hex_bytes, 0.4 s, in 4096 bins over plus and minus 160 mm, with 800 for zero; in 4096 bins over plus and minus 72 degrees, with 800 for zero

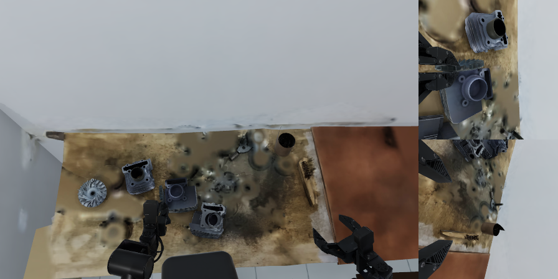R 404 1090 225, -34 57 75, 90 -1 43, 103. L -192 1228 312, 4 71 70, 100 -1 -5, 11. Camera 1327, 0 89 45, 100 0 0

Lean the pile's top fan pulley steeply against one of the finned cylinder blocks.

8008008008008008000007FB8068077FB7FF801BAF
